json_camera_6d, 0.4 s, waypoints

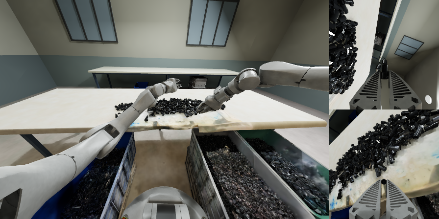R 257 14 687, -35 45 82, 85 52 7, 14. L 122 -223 775, 55 -36 75, -26 -93 -26, 24. Base. Camera 463, 3 -85 -52
{"right": {"position": [0.257, 0.014, 0.687], "rotation": [0.393, -0.726, 0.565, 0.852, 0.518, 0.072], "gripper": 0.014}, "left": {"position": [0.122, -0.223, 0.775], "rotation": [-0.793, 0.051, 0.606, -0.258, -0.931, -0.259], "gripper": 0.024}, "base": [0.000, 0.000, 0.000]}

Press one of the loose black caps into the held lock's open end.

{"right": {"position": [0.169, -0.107, 0.737], "rotation": [0.507, -0.794, 0.337, 0.777, 0.590, 0.221], "gripper": 0.000}, "left": {"position": [0.122, -0.223, 0.775], "rotation": [-0.794, 0.051, 0.606, -0.258, -0.931, -0.259], "gripper": 0.000}, "base": [0.000, 0.000, 0.001]}
